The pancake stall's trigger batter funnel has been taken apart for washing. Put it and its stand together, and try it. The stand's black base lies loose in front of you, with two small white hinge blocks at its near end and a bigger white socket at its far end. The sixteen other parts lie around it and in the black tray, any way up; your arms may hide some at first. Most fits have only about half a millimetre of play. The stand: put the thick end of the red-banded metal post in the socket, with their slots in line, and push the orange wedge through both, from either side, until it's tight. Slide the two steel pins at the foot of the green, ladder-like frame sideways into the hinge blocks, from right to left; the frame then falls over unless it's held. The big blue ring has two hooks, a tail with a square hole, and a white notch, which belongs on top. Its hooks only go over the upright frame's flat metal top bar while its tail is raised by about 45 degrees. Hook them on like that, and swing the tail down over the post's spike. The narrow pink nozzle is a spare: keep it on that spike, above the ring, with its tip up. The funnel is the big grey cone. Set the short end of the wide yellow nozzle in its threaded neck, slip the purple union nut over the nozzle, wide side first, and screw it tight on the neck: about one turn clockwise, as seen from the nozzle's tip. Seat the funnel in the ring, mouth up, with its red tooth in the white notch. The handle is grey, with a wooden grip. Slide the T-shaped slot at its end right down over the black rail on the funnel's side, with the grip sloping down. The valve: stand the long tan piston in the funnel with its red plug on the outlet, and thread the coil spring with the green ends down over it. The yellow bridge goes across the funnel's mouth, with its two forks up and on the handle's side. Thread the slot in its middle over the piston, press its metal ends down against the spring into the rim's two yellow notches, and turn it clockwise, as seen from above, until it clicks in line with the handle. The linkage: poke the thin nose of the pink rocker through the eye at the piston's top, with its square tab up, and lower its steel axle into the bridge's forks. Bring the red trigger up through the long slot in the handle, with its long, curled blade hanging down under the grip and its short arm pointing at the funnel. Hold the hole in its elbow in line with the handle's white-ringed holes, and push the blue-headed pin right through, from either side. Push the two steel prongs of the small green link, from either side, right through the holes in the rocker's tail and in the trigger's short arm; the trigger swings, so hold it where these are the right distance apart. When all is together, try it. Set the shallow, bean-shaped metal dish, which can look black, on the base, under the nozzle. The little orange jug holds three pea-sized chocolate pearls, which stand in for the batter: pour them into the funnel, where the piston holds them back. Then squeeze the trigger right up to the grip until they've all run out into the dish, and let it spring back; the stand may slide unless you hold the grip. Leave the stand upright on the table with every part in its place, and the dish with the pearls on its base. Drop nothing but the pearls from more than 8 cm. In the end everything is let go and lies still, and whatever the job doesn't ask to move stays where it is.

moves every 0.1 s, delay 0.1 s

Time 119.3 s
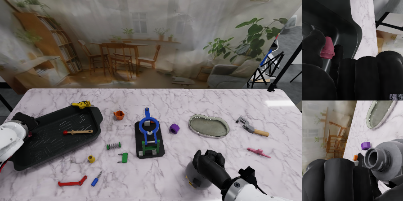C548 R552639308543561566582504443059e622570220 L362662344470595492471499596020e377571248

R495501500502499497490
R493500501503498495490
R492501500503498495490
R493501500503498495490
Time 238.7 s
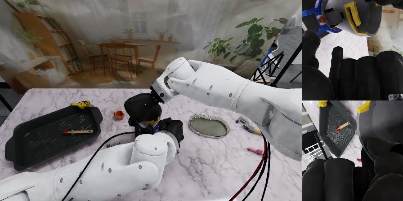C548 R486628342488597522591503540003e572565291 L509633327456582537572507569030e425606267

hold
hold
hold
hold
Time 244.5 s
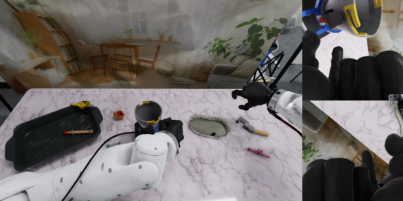C548 R603640372471595513521519404033e611574259 L509633327456582537572507569031e425606267

R531517492496514501500
R529517491495512500500
R525517489496511501500
R526519488496514501500
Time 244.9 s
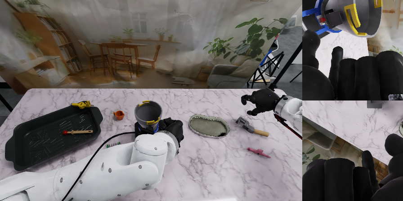C548 R614646369472595513503514401033e612575257 L509633327456582537572507569031e425606267

R524518487495512500500
R519517486496511501500
R519518486496512502500
R519519484495511501500
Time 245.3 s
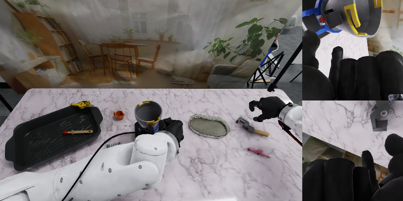C548 R623654363472595511484507401033e613576254 L509633327456582537572507569031e425606267

R510510492498506500500
R509507494499504500500
R508508494498505501500
R510509492498506500500
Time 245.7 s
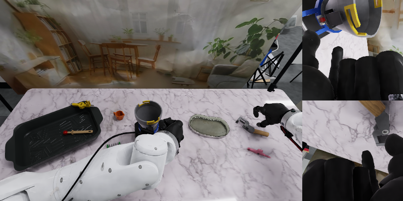C548 R627658360472596510476504403033e613577252 L509633327456582537572507569031e425606267

R509507494499505500500
R507506495499504500500
R506505496499503500500
R506505496499503500500
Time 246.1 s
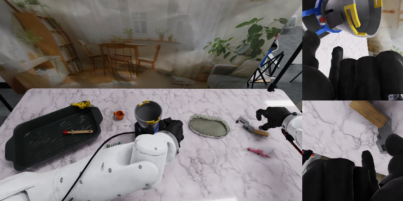C548 R630660358473596510471502404033e614577251 L509633327456582537572507569031e425606267

R507505496499504500500
R507505496498504500500
R504503497
R502501499
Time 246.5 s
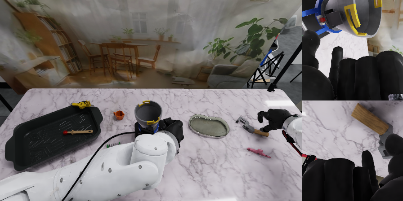C548 R631662356473596509467500406033e614578251 L509633327456582537572507569031e425606267

hold
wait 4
R501510501
R502521501
R500518500
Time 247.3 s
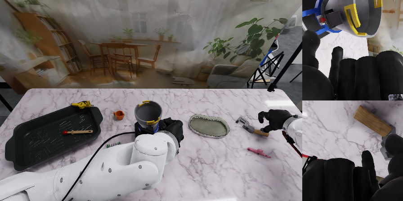C548 R632665357473596510467501406033e612580252 L509633327456582537572507569031e425606267

R501516499
R502516500
R499514500
R501511499
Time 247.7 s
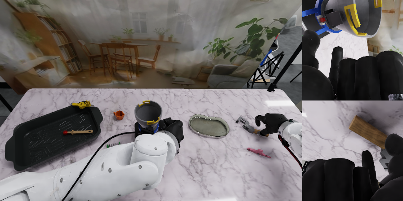C548 R632671357473596510466500406033e608584256 L509633327456582537572507569031e425606267

R501511499
R499511500
R499507500
R500505500
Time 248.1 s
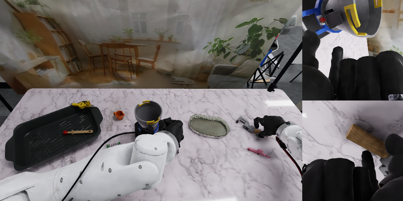C548 R632674357473596510466500406033e605586258 L509633327456582537572507569031e425606267

R500505500
R496504501500499499491
R495501502500499499491
R493500502500499500479
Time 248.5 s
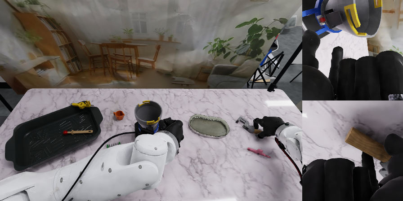C548 R631675357473596510467501406027e604587259 L509633327456582537572507569031e425606267

R496501501500500500483
R498501500500500500493
R499501500499500500493
R499501500499500500493
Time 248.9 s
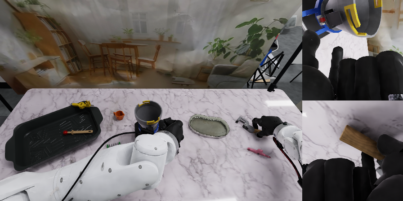C548 R631675357473596510467501406020e604587258 L509633327456582537572508569031e425606267

hold
hold
hold
L501485500495497499500
L501469500489494497500
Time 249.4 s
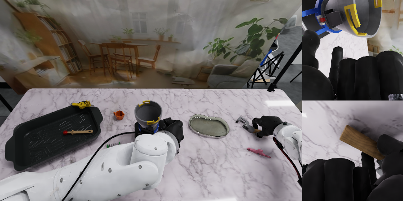C548 R631675357474596510466500406020e604587258 L508632326455583533571511569031e427606268

L503456503489493495500
L502455504489492496500
L502457504488492496500
L501458504488492496500
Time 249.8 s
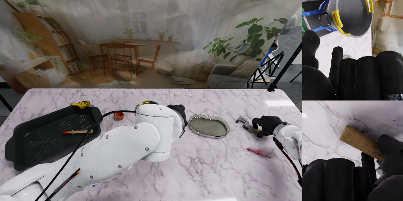C548 R631675357474596510466500406020e604587258 L510616326457590512565521573031e436604272

L500474505494495497500
L500490504e499492508
Le494495505
hold
